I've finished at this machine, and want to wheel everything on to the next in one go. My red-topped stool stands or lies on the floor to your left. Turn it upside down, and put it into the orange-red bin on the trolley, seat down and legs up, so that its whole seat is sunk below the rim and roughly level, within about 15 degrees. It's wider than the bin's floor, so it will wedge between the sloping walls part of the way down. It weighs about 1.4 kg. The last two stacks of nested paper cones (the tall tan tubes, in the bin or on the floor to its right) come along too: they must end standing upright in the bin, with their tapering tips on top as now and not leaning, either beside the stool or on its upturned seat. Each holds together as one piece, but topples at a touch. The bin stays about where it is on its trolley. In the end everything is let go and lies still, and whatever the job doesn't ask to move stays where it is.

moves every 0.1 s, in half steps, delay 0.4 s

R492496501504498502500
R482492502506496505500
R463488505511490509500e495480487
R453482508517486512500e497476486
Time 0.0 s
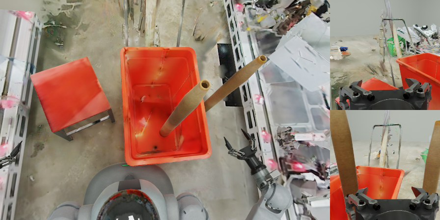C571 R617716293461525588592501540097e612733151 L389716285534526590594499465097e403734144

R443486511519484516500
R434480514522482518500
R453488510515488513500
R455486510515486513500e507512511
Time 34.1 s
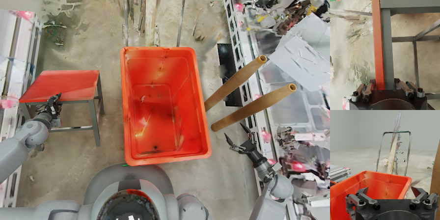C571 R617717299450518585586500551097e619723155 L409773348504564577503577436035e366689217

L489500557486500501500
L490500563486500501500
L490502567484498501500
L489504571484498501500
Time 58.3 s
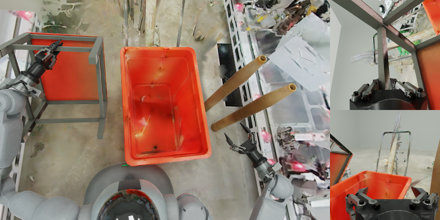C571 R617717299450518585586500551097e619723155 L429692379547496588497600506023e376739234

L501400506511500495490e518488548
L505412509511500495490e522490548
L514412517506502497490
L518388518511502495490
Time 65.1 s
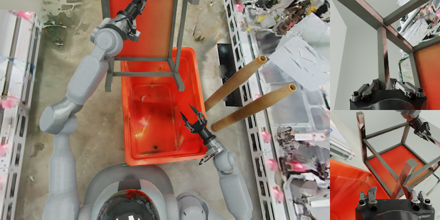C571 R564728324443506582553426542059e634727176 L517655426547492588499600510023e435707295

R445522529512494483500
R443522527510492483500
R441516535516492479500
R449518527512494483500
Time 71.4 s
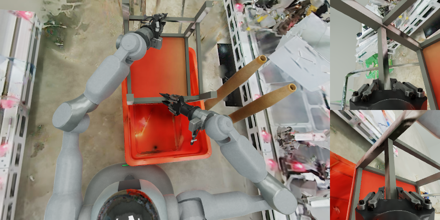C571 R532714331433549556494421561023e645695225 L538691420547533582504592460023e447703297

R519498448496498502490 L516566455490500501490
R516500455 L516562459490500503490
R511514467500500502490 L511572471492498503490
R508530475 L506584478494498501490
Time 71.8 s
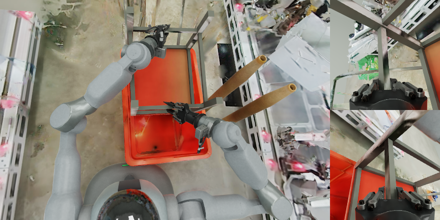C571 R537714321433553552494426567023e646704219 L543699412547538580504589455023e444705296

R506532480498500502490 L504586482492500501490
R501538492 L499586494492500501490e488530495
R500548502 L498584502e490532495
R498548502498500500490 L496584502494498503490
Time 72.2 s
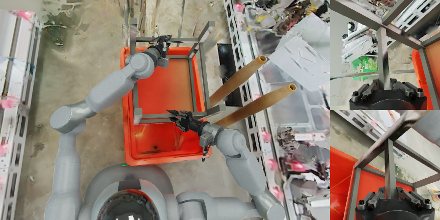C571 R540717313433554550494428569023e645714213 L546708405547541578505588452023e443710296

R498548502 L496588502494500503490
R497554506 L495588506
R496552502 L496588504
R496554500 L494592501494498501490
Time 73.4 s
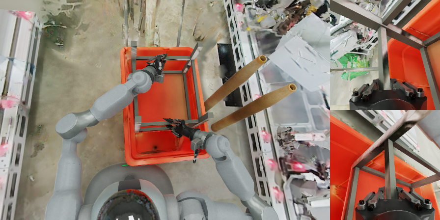C571 R542751312433556548493430572023e643723202 L547746404547543577505586449023e441730292

R496524500 L496550498
R494514499 L494540497
R494510499 L494536499
R496510500 L496534500e496500500
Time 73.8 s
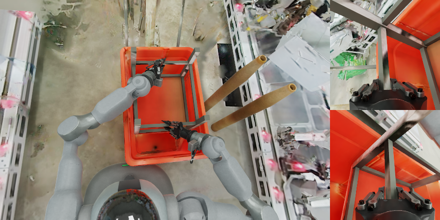C571 R542761312433556548494431572023e643723200 L547757404547543577505586449022e441735290

R496510498 L496536498e496500500
R496510498 L494538495
R496512498 L496538496
R496512498 L496538496
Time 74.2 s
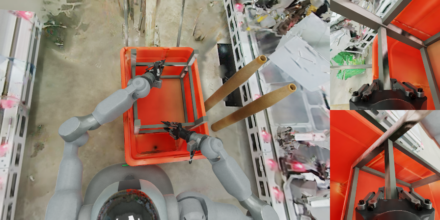C571 R541765312433556548494430572023e643722200 L547761404547543577505586449023e441737289

R498512498 L496538496
R498508496 L498534496
R498504496 L498530496
R498504496 L498528496
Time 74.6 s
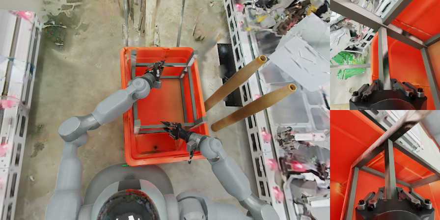C571 R541766312432555549494430571023e643722200 L547763405547543577505586449023e441737289

R498504496 L499528494
R498504496 L499528494
R498504496 L499528494
R498504496 L499528494
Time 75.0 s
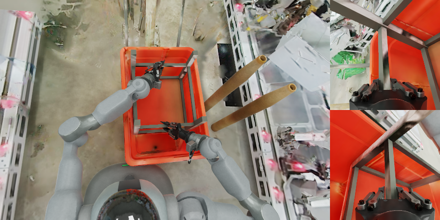C571 R541767312432555549494430571023e643721200 L547764405547543577505586449023e441737289

R498504496 L498524496
L500514496
R496496500
R498496500
R498496500
R498496500
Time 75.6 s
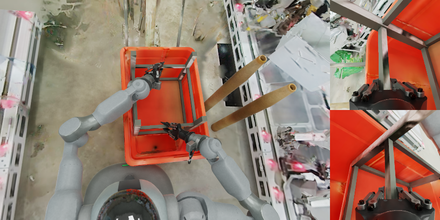C571 R541768312433556548494431572023e643721200 L546767404546545577505585448023e441738289

R498496500502500500522 L500500500500502500522
R498496500502500500522 L500498500500502500522
R498498500500500500519 L500498500500500500519
R502504500498500500506 L498502500500500500505
R502504500 L498508498
R502506500 L498508498
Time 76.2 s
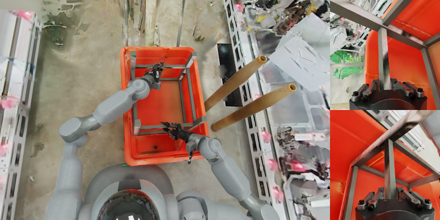C571 R541768312432555549494430571031e643722200 L547767404547545576504585448031e441738289

R502504498 L498506500
R513492491 L489498485
R526482484 L481490470
R541462474 L471472449
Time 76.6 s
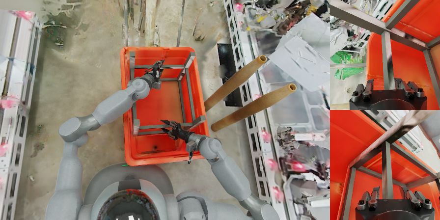C571 R541767312432555549494430571043e643722200 L547766404547544577505585448043e441738289

R553450467502502502500 L468460433
R566428478507510513500 L473432427508508499500
R573414489510514523500 L481412424514514497500
R579410497512518527500 L481400428518516498500
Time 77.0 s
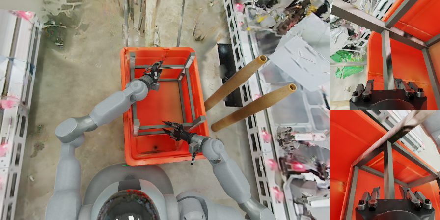C571 R544766309432556547493431572043e640726194 L543764401546544577505585448043e436738288

R582412504511520529500 L480394432518516498500
R580412503509520529500 L474396433518516498500e439502468
R580412503509520529500 L466400435520516498500e439510460
R582412504511520531540 L448418435518516496500
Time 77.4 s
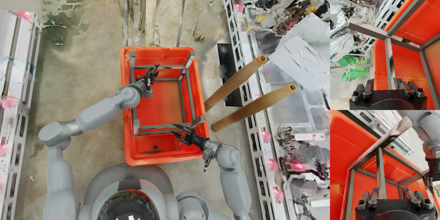C571 R556751304429547553504428569043e632736180 L537751387551539577503588453043e421737284

R586416504511520531540 L434426436516516496500
R576440505510518525540 L432446449512512497500
R566458504508514521524 L442460458512508499500
R558464503506512521512 L445470465510508499500e451506447
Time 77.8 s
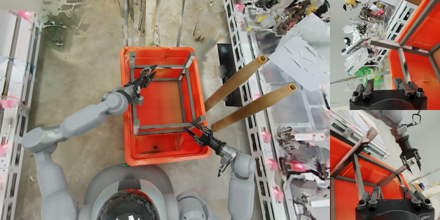C571 R571733304428527564528427563049e623744171 L530730375560527575500594466043e408736277

R542474504505510514500 L462480474506506499500e469508463
R544480504505510514500 L458486480504504498500
R552478505506510519500 L448486473506506499500
R564478506506512521500 L432482474508504499500
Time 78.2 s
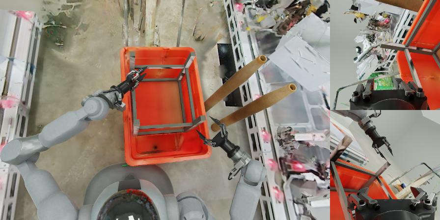C571 R584721305432511572547430554094e618748169 L517719365566519573499597476043e393734266

R544486504505508514500 L456488480
R546492504505508514500 L456488480504504500500
R554490507506510519500 L446486475506508501500
R566490508506512521500 L430484477508506499500e462490432
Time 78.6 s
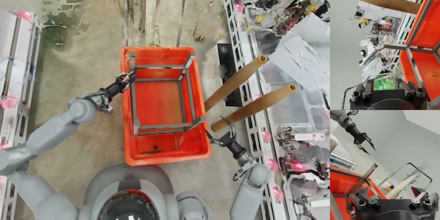C571 R594716306436500577558435548096e616751168 L506715360569515571499598481043e385734256

R546494504505508514500 L453490484e478498454
R548498506505508514500 L453492484504502500500
R558498507506510519500 L444484475506506499500
R568502508506512521500 L430484475506504499500
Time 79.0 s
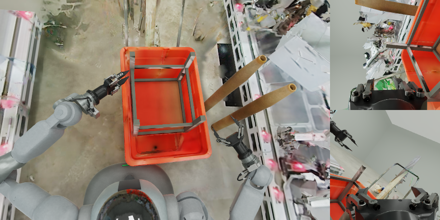C571 R603713307441490580568440542096e614753168 L496712355572511568498599485043e377730245

R548502506503508514500 L451492485
R548504506503508514500 L451492485504502500500
R559504510506510519500 L442488478508506499500
R569510510506512521500 L425486481508504501500e482464438
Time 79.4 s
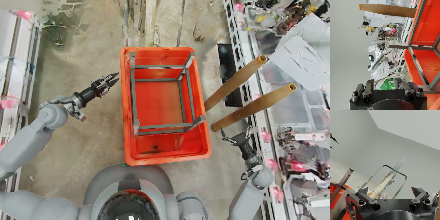C571 R614712308448480583577447535096e613756170 L485709350575508566499599490043e371727234

R550510507505508514500 L447494489e490480459
R550510507505508514500 L449490487504502498500
R561512510506510519500 L442486478506506499500
R571518511506512521500 L427486481506504501500
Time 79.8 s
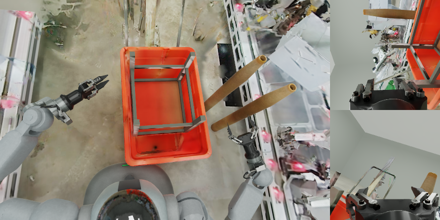C571 R625713310456472585585455529096e611758171 L475706346577504563499600495043e367720223

R551516509503508514500 L447490489
R551516509502508516500 L474500500
R563516510506510519500e492524525 L494502501
R573522511506512521500e491526531
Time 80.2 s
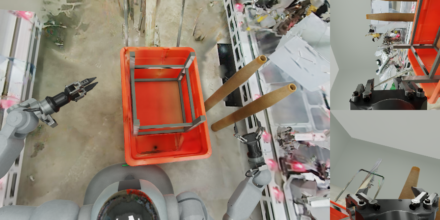C571 R636714312465464587591464522096e611761174 L464703341580501560500600499043e365713214

R548518506505508514500
R548518506503508514500
R561518510504510518500
R567522510506510519500
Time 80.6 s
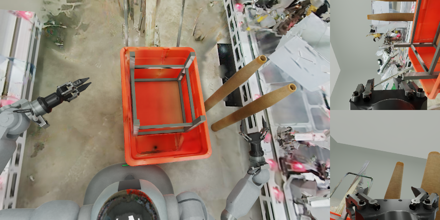C571 R647717314475457587596475515096e610765178 L459702340580501560499600500043e364708211

R545516508505506513500
R537514508503506510500
R538510506503506510500
R536510505503506510500
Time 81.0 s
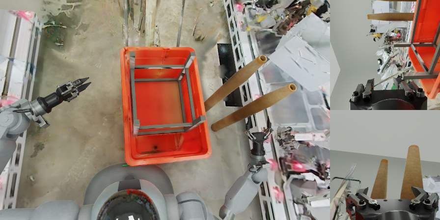C571 R658720315486452587599485508096e609768183 L459702340580501560499600500043e364708211

R530508505501504508500
R522506504501502506500
R518506504501502506500
R516506503
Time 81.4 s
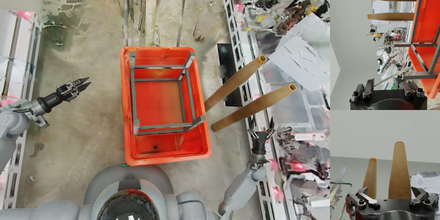C571 R666723316493449586600493503096e609770186 L459702340580501560500600500043e364708211

R514504503502502504500
R512502503
R510502501502502504500
R512504501
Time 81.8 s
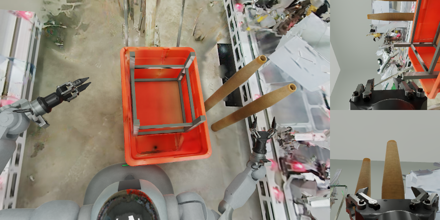C571 R671724317497448585600497502096e609770188 L459702340580501560499600500043e364708211

R510504501502502502500
R506504501
hold
hold
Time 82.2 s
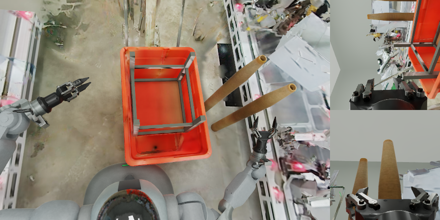C571 R673725318499447585600499501096e609771190 L459702340580501560499600500043e364708211

hold
R500500524
R500498546
R496496566
R498496568
R496498562
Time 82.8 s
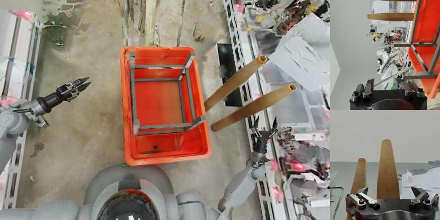C571 R674725318500447585600500500096e610771191 L459702340580501560499600500043e364708211

R499500536
R499502528
R501500530
R499498532
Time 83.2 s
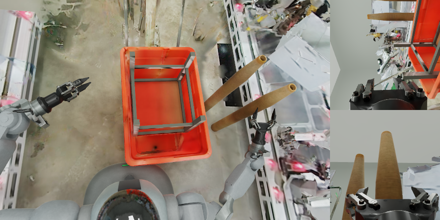C571 R673724330500446584600500500096e612771199 L459702340580501560499600500043e364708211

R500498526
R500500520
R501500516
R501500512
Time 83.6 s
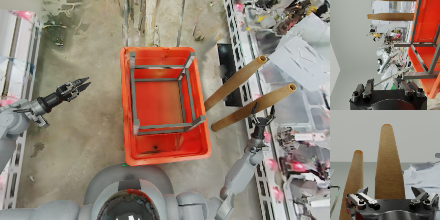C571 R673724337500447585600500500096e614770204 L459702340580501560499600500043e364708211

R499500512
R499500512
R501500512
R501500510
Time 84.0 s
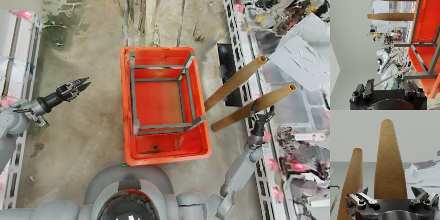C571 R673724340500447585600500500096e615770207 L459702340580501560499600500043e364708211

R501500506498502500460
R500500502498500500460
R496498500500500500460
R498498500500500500460
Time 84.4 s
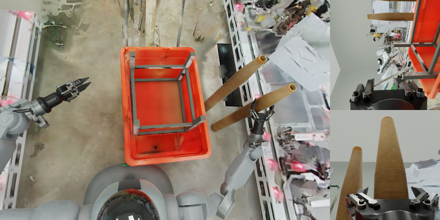C571 R673724343500447585600500500096e615770208 L459702340580501560499600500043e364708211

R498498500500500500460
R498498500500500500460
R500498500500500500460
hold
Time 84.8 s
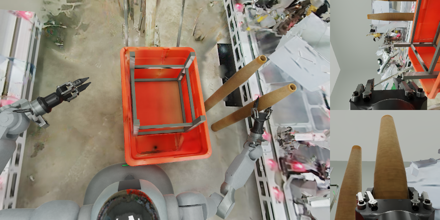C571 R673725343501447585600500499067e616770209 L459702340580501560499600500043e364708211

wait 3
R498486500
R498472498
R496446496
R495422493
R483390492506496497490
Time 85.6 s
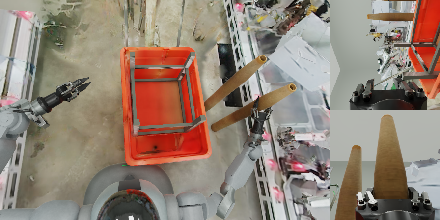C571 R673725343501448585600500499067e616770208 L459702340580501560499600500043e364708211

R473376491509492495490
R461370492509490495490
R458368494506490497490
R452366496506488497490
